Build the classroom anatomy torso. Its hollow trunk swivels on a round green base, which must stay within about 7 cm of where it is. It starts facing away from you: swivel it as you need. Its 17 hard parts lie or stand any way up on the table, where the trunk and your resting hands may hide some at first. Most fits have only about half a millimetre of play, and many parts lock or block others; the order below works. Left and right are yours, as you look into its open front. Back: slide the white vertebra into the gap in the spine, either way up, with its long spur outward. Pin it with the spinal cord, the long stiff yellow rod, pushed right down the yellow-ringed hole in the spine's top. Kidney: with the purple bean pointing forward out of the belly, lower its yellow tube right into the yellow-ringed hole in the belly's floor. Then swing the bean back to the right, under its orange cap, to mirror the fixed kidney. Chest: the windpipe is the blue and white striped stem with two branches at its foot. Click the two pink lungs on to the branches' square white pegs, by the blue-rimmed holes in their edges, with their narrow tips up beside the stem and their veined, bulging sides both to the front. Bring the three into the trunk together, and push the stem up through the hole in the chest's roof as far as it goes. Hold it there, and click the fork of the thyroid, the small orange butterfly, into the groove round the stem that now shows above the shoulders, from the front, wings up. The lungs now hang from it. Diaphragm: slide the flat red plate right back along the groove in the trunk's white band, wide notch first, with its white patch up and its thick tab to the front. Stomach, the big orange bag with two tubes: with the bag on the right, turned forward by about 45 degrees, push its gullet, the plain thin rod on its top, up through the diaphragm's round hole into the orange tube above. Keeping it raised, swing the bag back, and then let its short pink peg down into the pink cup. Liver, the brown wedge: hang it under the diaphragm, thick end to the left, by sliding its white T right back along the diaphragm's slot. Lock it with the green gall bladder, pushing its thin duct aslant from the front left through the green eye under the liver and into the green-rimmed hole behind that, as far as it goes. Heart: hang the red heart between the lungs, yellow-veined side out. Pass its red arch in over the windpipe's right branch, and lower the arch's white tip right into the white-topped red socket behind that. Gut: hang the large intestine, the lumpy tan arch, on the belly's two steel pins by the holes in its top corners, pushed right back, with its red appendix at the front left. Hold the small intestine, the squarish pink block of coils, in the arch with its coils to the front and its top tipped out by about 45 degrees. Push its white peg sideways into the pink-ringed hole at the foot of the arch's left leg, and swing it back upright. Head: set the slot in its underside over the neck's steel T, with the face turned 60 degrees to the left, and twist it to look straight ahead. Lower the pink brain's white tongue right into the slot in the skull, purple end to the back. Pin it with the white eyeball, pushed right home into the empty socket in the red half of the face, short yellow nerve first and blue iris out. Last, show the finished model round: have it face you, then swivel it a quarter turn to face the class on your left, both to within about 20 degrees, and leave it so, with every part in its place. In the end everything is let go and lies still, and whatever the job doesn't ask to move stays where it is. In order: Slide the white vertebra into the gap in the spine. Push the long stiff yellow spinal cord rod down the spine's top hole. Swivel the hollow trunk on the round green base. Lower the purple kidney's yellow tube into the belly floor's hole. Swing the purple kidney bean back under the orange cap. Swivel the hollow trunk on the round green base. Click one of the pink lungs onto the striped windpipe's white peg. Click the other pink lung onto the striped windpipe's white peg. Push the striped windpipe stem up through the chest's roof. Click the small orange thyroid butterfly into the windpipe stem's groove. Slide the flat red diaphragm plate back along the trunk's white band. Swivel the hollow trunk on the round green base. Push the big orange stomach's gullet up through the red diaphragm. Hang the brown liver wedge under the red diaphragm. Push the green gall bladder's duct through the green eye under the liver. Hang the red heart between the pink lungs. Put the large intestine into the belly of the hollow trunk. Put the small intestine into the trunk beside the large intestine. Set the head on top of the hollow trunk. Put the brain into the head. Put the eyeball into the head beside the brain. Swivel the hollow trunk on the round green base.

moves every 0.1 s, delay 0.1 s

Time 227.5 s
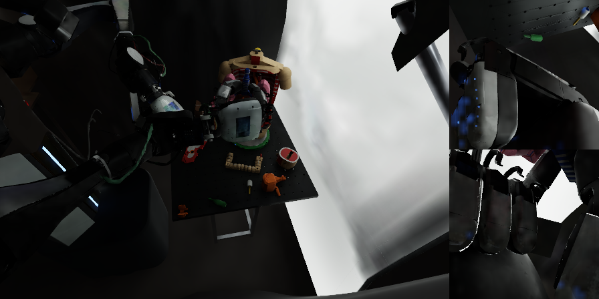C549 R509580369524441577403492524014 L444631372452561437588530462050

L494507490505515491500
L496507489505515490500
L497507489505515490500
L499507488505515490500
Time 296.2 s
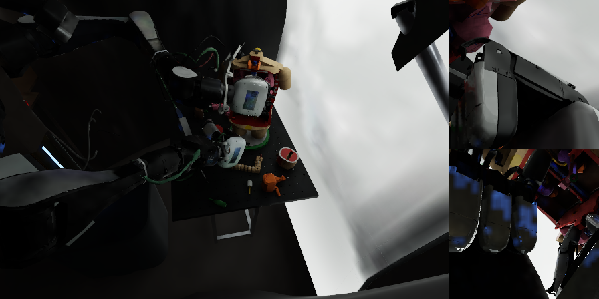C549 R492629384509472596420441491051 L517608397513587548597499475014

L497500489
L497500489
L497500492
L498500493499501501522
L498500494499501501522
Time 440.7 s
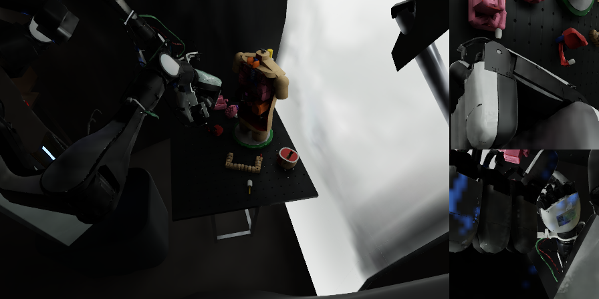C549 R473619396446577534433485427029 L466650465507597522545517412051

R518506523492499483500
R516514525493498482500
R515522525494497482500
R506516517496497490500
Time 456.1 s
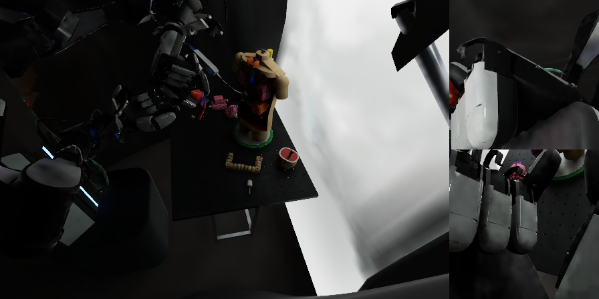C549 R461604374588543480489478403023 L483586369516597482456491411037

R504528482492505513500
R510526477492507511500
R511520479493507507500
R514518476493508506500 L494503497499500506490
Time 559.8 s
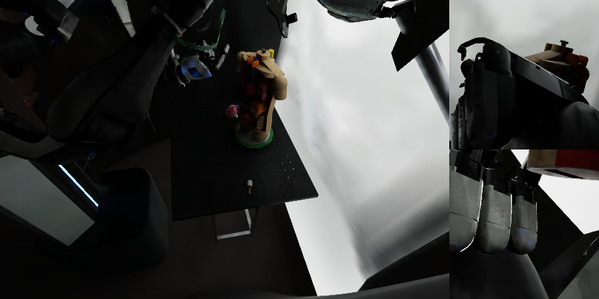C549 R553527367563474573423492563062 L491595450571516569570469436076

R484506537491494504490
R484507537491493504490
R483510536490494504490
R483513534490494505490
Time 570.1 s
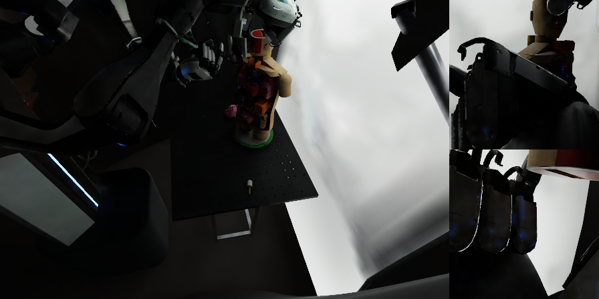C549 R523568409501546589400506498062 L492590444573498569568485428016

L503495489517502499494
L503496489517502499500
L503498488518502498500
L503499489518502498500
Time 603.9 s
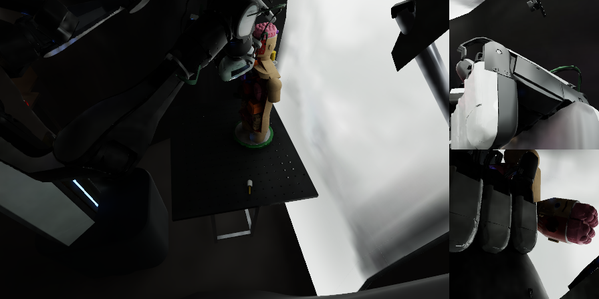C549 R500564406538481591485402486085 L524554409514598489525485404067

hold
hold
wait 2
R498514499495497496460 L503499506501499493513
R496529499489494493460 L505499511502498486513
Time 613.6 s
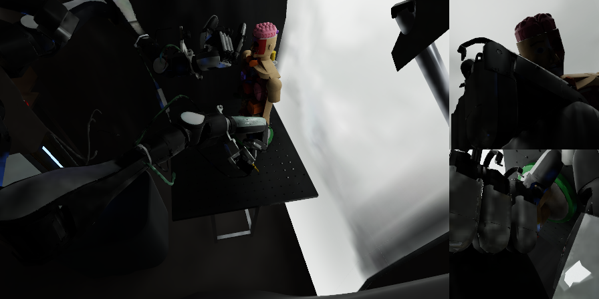C549 R513631357489597520425505434012 L502570434556470577581501441076

R485474514510483498490
R485473515510483498490
R485473514509483497490
R484472515510484496490
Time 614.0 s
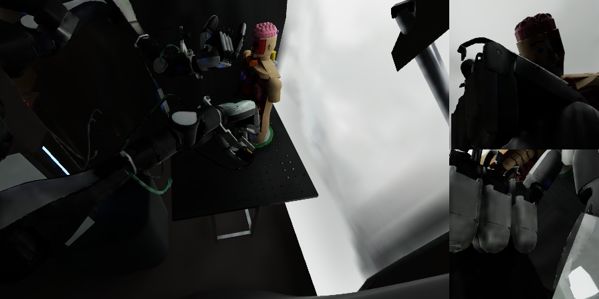C549 R507621364485594529443516420012 L502570434556470577581501441076

R483472515510484496490
R482473516512485497490
R484472515511485495491
R484471515511485495491
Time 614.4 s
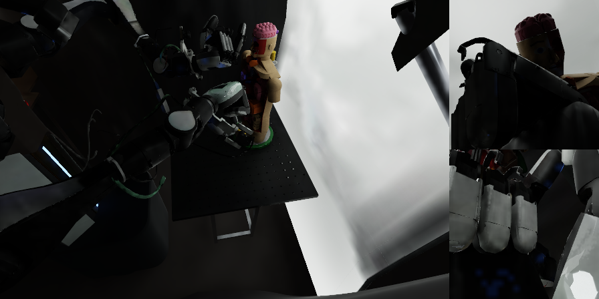C549 R501611370484591538464530412012 L502570434556470577581501441076

R486470515511485494491
R487469515512486493491
R489469515513487492491
R489469515513488492491
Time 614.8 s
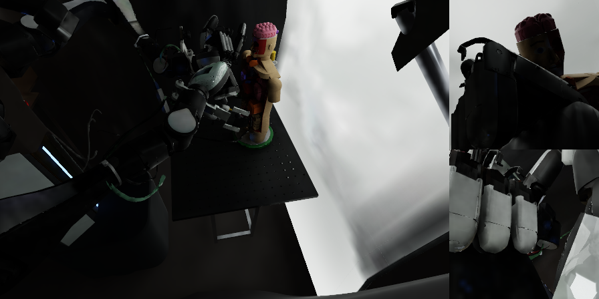C549 R495599377484586548486547413012 L502570434556470577581501441076

R492469516514489493491
R494468516514489492491
R497469517515490492491
R499469519516492492491
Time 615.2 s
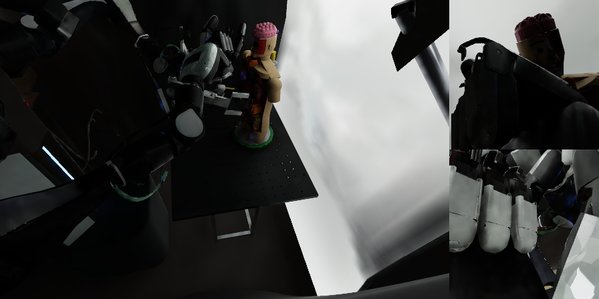C549 R493587382486577562504563422012 L502570434556470577581501441076

R504471521517494493491
R507475521516496494491
R505486515510497497491
R507492514508499499491
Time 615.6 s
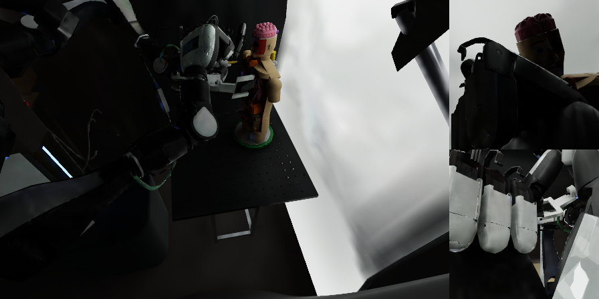C549 R495575389490564576516577438012 L502570434556470577581501441076

R511493514508501499491
R512494514508501499491
R508495513507500499491
R506497511505500499491
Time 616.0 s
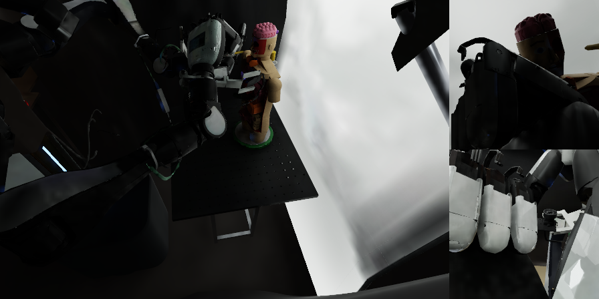C549 R499572393493555583517583446012 L502570434556470577581501441076

R505498508
R505499505
R506500504
R507500503
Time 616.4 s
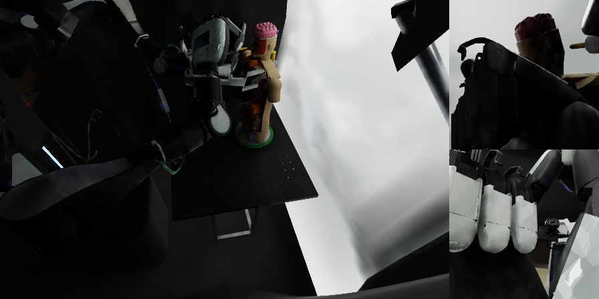C549 R502571395494553585518584449012 L502570434556470577581501441076

R506500504
R506499504
R503499503
R501499502
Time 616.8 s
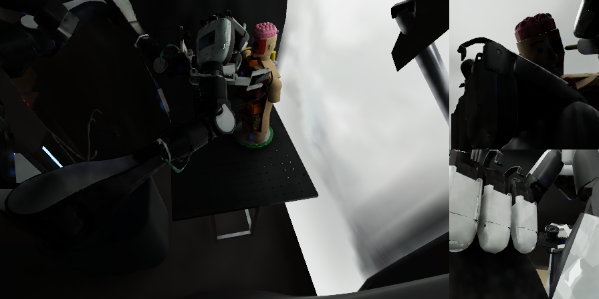C549 R504572396494553585517584449012 L502570434556470577581501441076

hold
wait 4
R502499500
R503498500
R504498500
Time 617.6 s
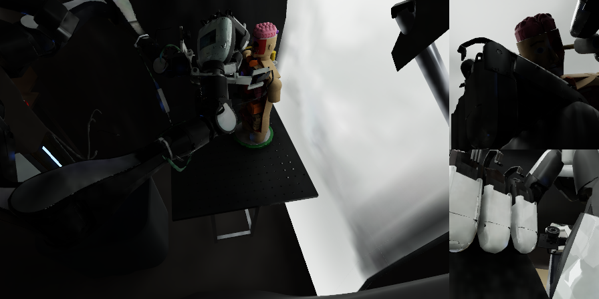C549 R504571396493553585518584449012 L502570434556470577581501441076

R504498500
R504499501
R504499501
R504500502
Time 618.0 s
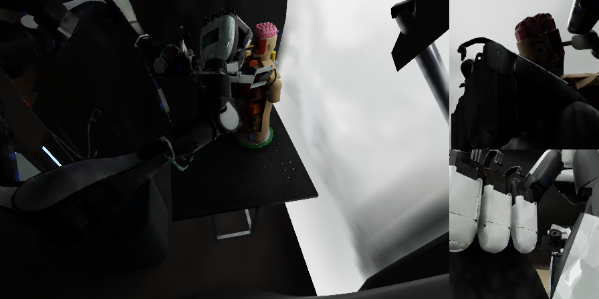C549 R506570397494553585518584449012 L502570434556470577581501441076

R504499502
R504500502
R504500502
R504500502
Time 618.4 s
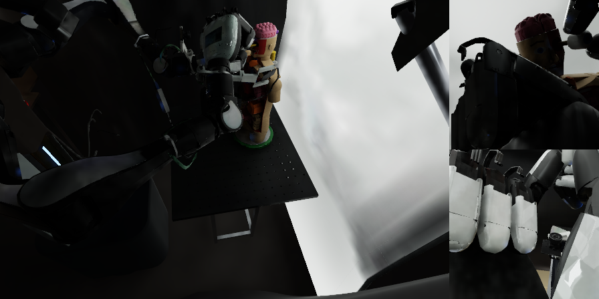C549 R507570397494553585518584449012 L502570434556470577581501441076

R504500502
R504500502
R505500502
R503500501
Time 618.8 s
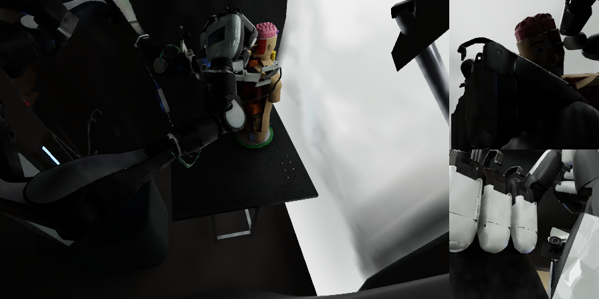C549 R509570398494553585518584449012 L502570434556470577581501441076

hold
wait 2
R501500501
R502500501
R502500501
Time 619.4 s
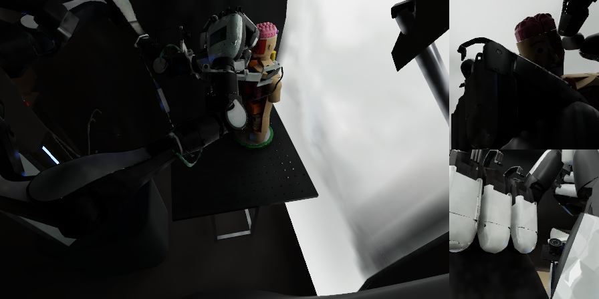C549 R510570398494553585518584449012 L502570434556470577581501441076

R502499501
R502499501
R503500501
R503500501
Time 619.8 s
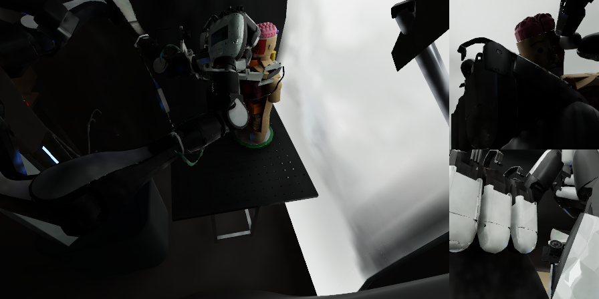C549 R511570398494553585518584449012 L502570434556470577581501441076

R503500502
R503500502
R503500501
R503500501
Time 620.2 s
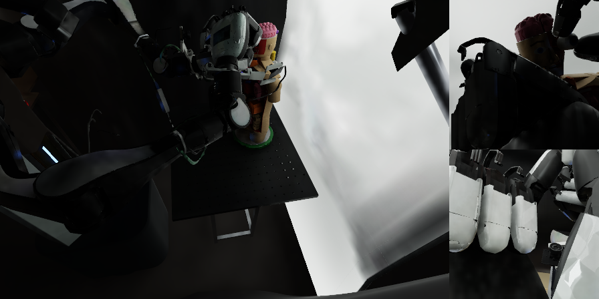C549 R512570399494553585518584449012 L502570434556470577581501441076

R503500501
R502500501
hold
hold
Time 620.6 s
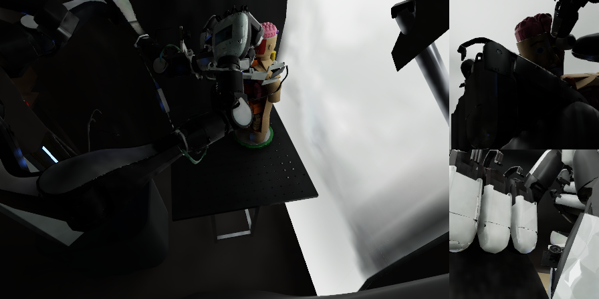C549 R513570399494553585518584449012 L502570434556470577581501441076

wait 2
R501500501
R502500501
R502500501
R502500501
R502500501
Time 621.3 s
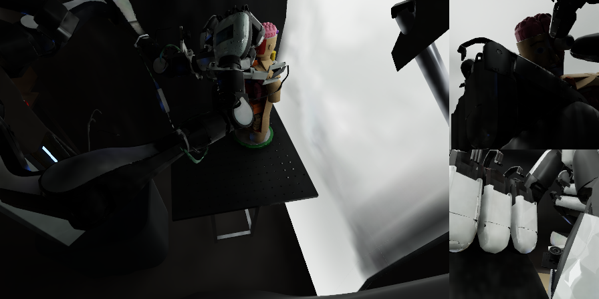C549 R513570399494553585518584449012 L502570434556470577581501441076

R502500501
R502500501
R502500501
R502500501
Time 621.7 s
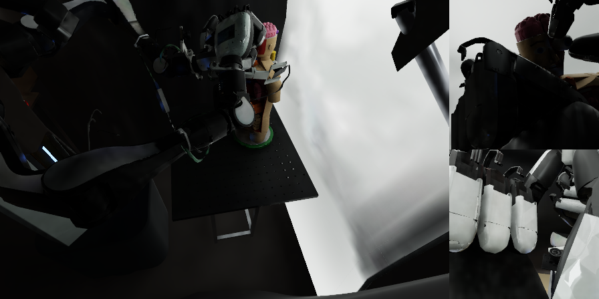C549 R514570400494553585518584449012 L502570434556470577581501441076

hold
hold
hold
hold
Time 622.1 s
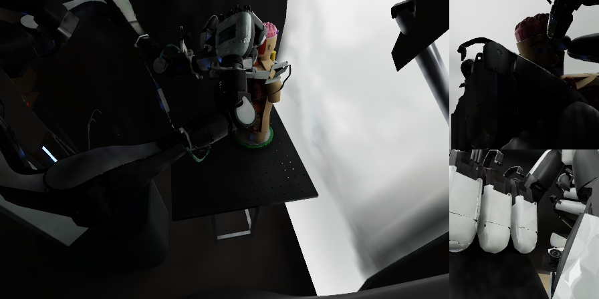C549 R514570400494553585518584449012 L502570434556470577581501441076

R501500500
R502500501
R502500501500500500523
R500500500500500500523
R500500500500500500517
R500500500500500500511
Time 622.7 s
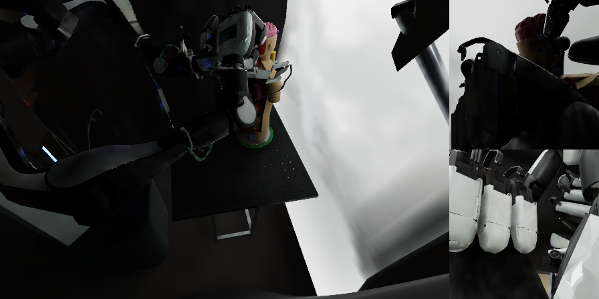C549 R515570400494553585518584449020 L502570434556470577581501441076

R500500499500500500508
R500500500500500500506
R500500500500500500505
R500500500500500500505
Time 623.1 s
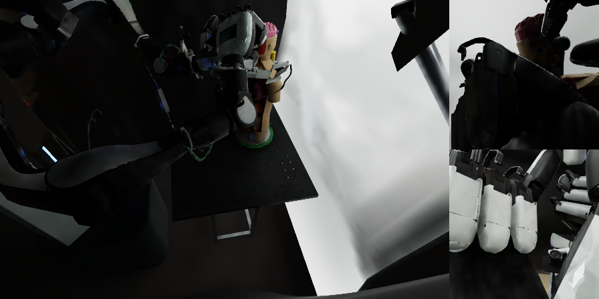C549 R515570400494553585518584449025 L502570434556470577581501441076

R500500500500500500505
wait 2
R497501498
R494501497
R491501497
R492501495
R493501494
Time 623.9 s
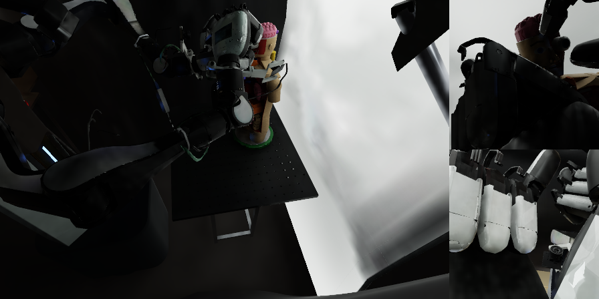C549 R512570400493552585519584450026 L502570434556470577581501441076

R494501494
R494501494
R494501494
R494502494
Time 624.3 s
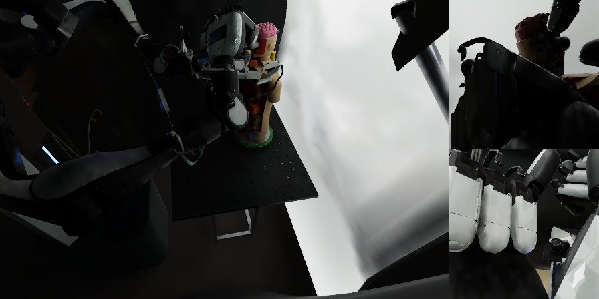C549 R509570399493552585519584450026 L502570434556470577581501441076

R496502495
R498502497
hold
hold
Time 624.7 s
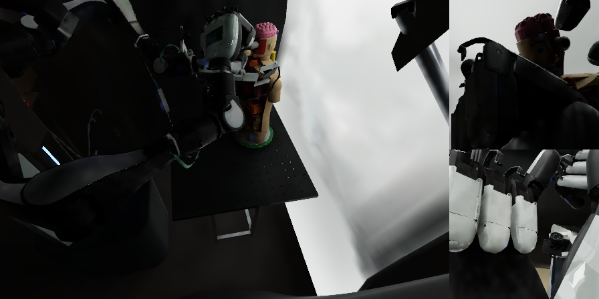C549 R507570397493552585519584450026 L502570434556470577581501441076

hold
R496504499496502494472
R490506499492503488472
R488506499491503486485
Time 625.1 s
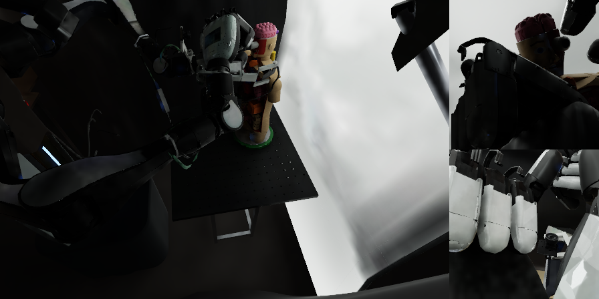C549 R507571397497556583522581446010 L502570434556470577581501441076

R491503499492504485500
R495502498492505485500
R496502499492504485500
R498500499493505485500
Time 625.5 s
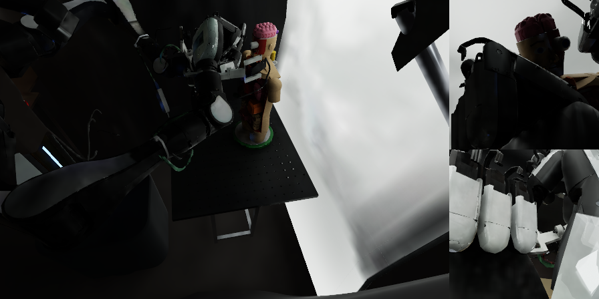C549 R504573397515564575534568435000 L502570434556470577581501441076

R499499499493505484500
R499499499493505484500
R501498499493505484500
R501497500494505485500
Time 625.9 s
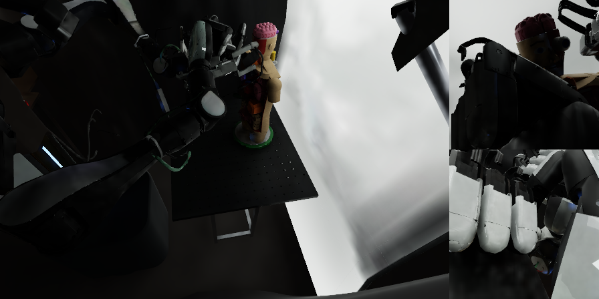C549 R504573397535566567543552426000 L502570434556470577581501441076

R502496500494505485500
R502496500494505484500
R503496500494506484500
R504497501494506485500
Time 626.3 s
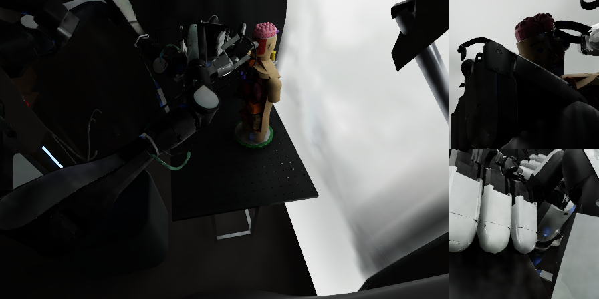C549 R505572397554562558547535419000 L502570434556470577581501441076

R504497503494505484500
R505498504493505484500
R506500505493505486500
R503500505496504491500
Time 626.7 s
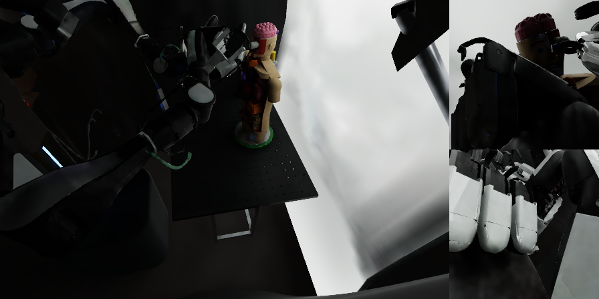C549 R508572396571553547545517412000 L502570434556470577581501441076

R502500505499501497500
R502500504
R504499503
R505499502
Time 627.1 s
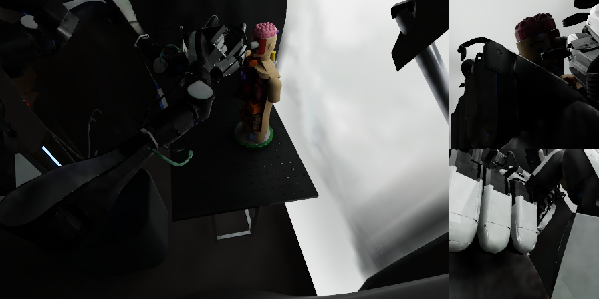C549 R509571398575550544544512411000 L502570434556470577581501441076

R505500503
R504500503
R503500503
R501500502
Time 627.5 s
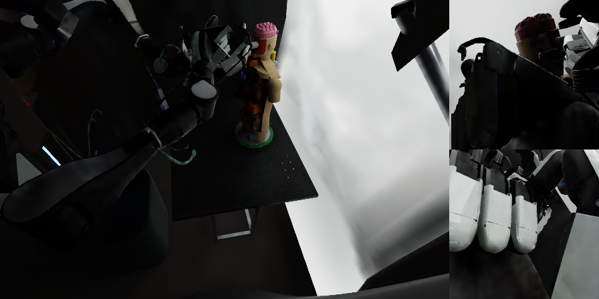C549 R511571398575550544544512411000 L502570434556470577581501441076

hold
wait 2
R500500501 L500499507500502500500
R501500501 L499499513500505500500
R503500501 L498498519501506500500
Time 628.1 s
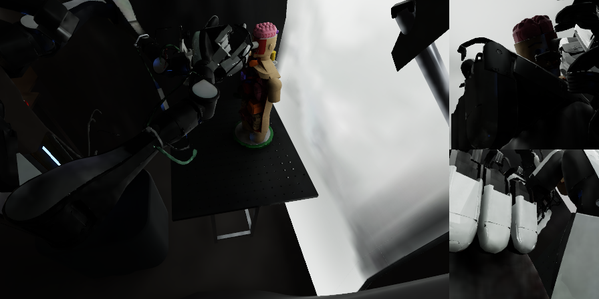C549 R511571398575550544544512411000 L502570434559471575579500438076

R503500501 L498498521501505500500
R502500501 L499498514
L499498512502502500500
R501500501 L499499511501503500500
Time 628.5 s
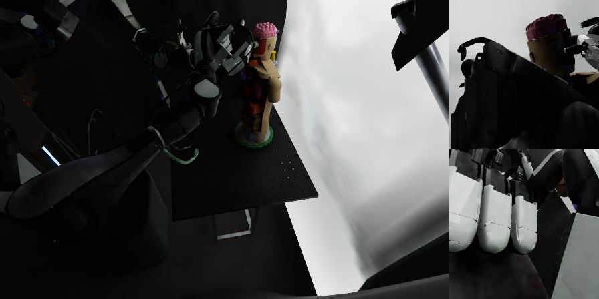C549 R512572398575550544544512411000 L502570440564472571574499433076

R502500500 L499499511502503500500
L500498510
R502500500 L500498505
R502500501
